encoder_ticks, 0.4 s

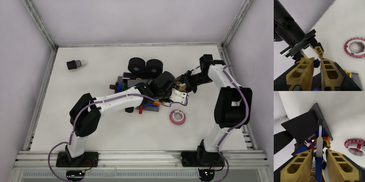R joints -3 102 76 -62 -48 33, 335 -195 137, 5 74 -67, -56 -53 -64, 28. L joints -60 115 92 -14 1 62, 290 -189 177, 39 -70 -60, -68 23 -70, 15. Camera -159 -4 966, 49 2 -87, 0 -100 -2
2014,3213,2916,1346,1499,2427,28,1369,3351,3096,1885,2063,2757,15

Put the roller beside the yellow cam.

2005,3213,2927,1303,1502,2404,30,1370,3351,3096,1884,2066,2758,0
